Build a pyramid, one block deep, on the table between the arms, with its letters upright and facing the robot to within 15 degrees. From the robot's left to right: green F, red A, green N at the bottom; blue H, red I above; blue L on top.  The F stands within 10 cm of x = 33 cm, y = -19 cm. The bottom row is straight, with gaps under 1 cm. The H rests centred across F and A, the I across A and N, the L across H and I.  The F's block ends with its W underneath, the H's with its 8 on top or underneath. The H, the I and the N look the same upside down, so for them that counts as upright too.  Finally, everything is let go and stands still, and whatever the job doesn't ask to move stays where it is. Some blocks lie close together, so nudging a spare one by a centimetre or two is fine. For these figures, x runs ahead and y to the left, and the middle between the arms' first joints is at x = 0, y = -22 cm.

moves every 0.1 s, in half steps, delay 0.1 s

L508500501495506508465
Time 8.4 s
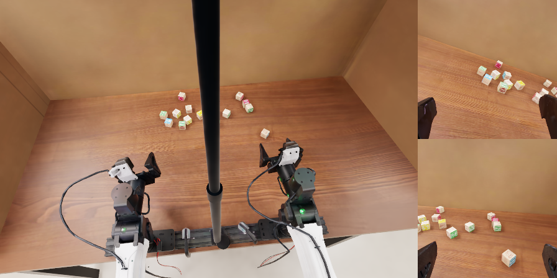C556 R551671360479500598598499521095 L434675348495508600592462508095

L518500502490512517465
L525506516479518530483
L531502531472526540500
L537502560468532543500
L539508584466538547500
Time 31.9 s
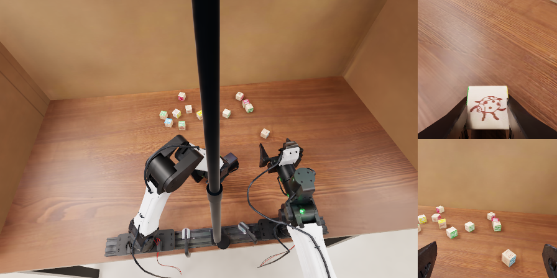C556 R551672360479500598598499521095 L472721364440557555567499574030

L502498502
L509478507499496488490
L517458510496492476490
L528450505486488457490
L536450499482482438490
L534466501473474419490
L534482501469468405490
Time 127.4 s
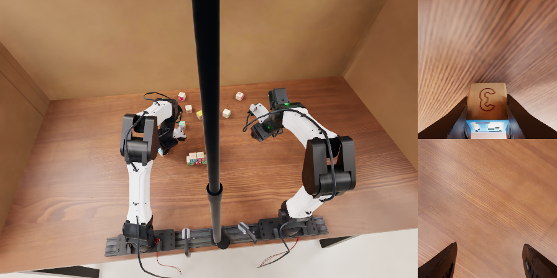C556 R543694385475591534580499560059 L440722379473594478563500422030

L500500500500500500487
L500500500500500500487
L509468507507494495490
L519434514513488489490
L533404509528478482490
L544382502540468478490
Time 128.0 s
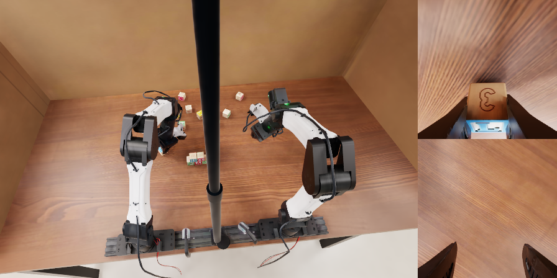C556 R543694385475591534580499560059 L441719380474594479564501424030

L557380491565456472490
L568400480579448469490
L566430462583442467490
L558452455583438467490
L551460450585432468490
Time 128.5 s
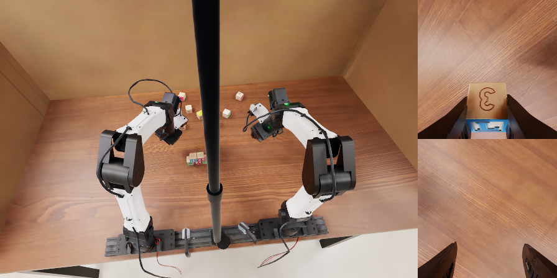C556 R543694385475591534580499560059 L452700382490595528582524449030

L541462452587430468490
L539460451590430464490
L533462451590430462490
L541488446578440461490
L547512444566450464490
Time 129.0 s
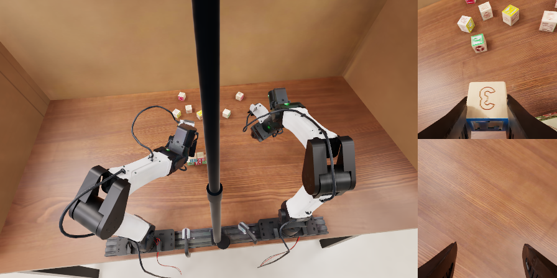C556 R543694385475591534580499560059 L470692377495559580598517494030

L539532451545464472490
L526548458530476483490
L499552472517482492490
L484558478506486499490
L475548484500490504490
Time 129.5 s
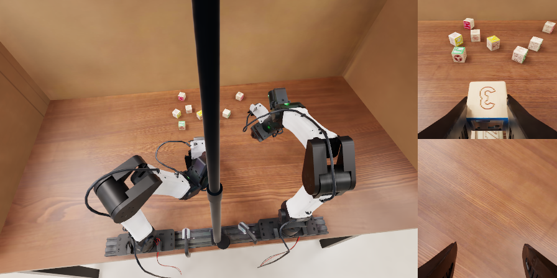C556 R543694385475591534580499560059 L483697371492534594600497509030

L477534484500494504490
L481516486
L483512486
L485510487
L485508487
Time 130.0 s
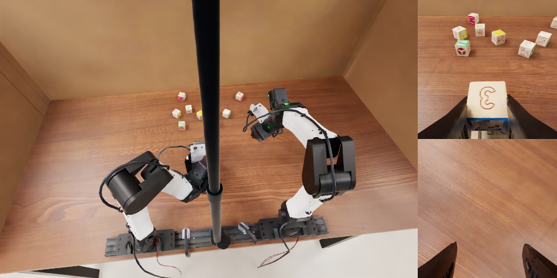C556 R543694385475591534580499560059 L482701371489534594599498512030

L485508487
L485508487
L491504491
L494498495
L498496498
L498496498
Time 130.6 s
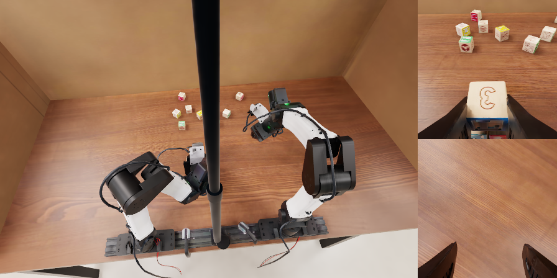C556 R543694385475591534580499560059 L480703369488535593599500513030

L500494500
L500494500
L502494502
L502494502
L502494502
L500496500
L502498500
L500500500
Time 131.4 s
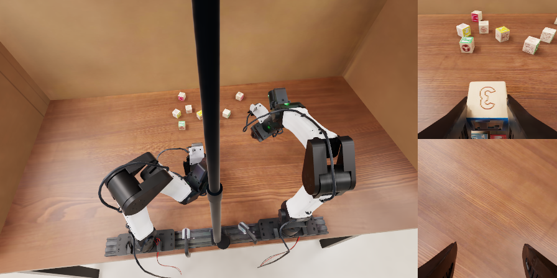C556 R543694385475591534580499560059 L480702369488534593599499513030

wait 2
L502502500
L502506500
L502510500
L500516500
L498524498
L496530496495500506490
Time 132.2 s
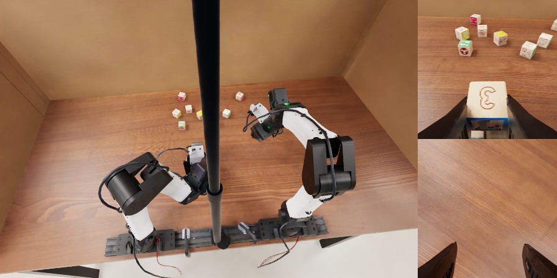C556 R543694385475591534580499560059 L481701369489532594599496513030

L496532496493500505490
L496528496493500505490
L496524496495500506490
L496522496495500506490
L496524496495500506490
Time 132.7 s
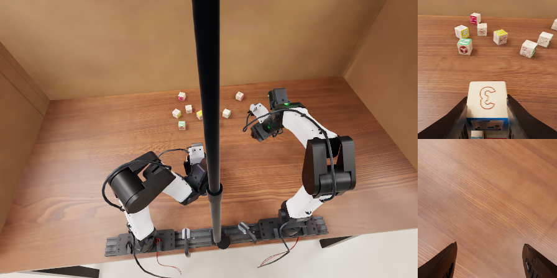C556 R543694385475591534580499560059 L481703369489532594599496513030

L496518498495500506490
L498510498
hold
hold
L500502500500500500531
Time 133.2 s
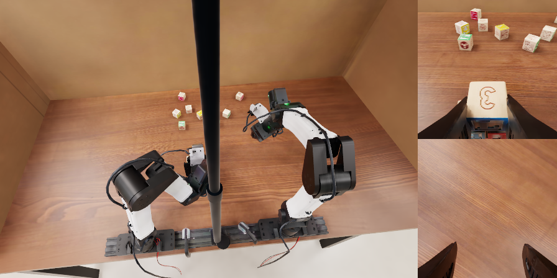C556 R543694385475591534580499560059 L480705369488534593599498513030

L500502500500500500531
L500500500500500500519
hold
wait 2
L498464504504496496500
L497430506509490491500
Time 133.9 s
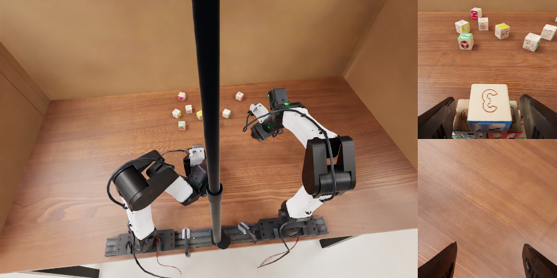C556 R543694385475591534580499560059 L480705369488534593599498513059

L496394482511490487500
L502368460516490483500
L515376445514496481500
L525394442512500481500
L528420462512500479500
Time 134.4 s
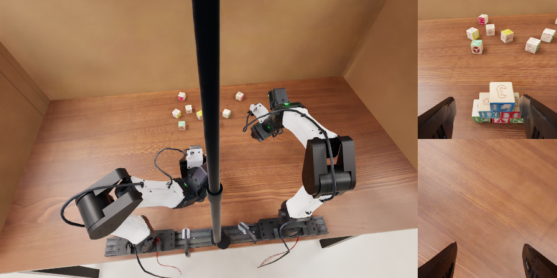C556 R543694385475591534580499560059 L478694360485536592599504514059

L524436482512498477500
L514464499509496485500
L512482505505496492500
L509484507503498494500
L509484507503498494500
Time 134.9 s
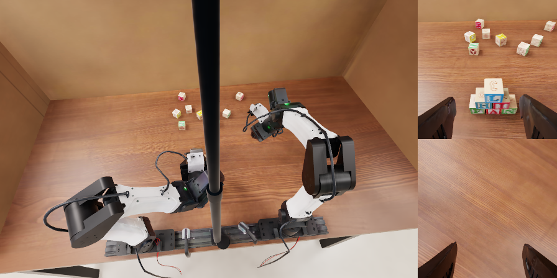C556 R543694385475591534580499560059 L481688354488535593599500513059

L511482509503498494500
L511480509505498494500
L511480509505500494500
L509480507505500492500
L509482507503500494500
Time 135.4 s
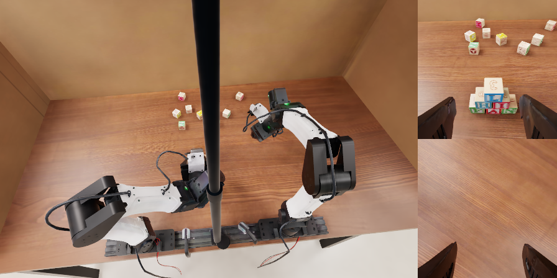C556 R543694385475591534580499560059 L481688354488535593599500513059

L506484505
L504490504
hold
hold
hold
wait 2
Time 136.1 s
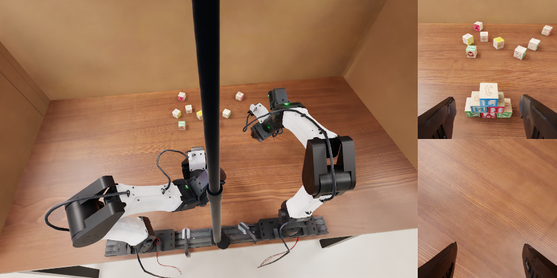C556 R543694385475591534580499560059 L482686355489534593599498513059

hold
hold
hold
hold
hold
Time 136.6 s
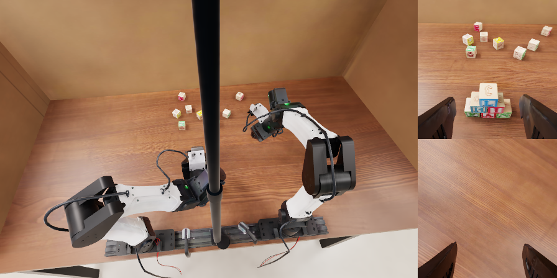C556 R543694385475591534580499560059 L482686355489534593599497513059

hold
hold
hold
hold
hold
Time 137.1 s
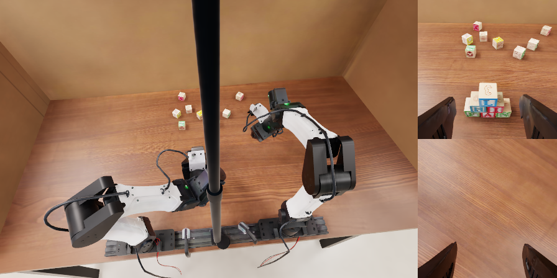C556 R543694385475591534580499560059 L482686355489534593599497513059

done
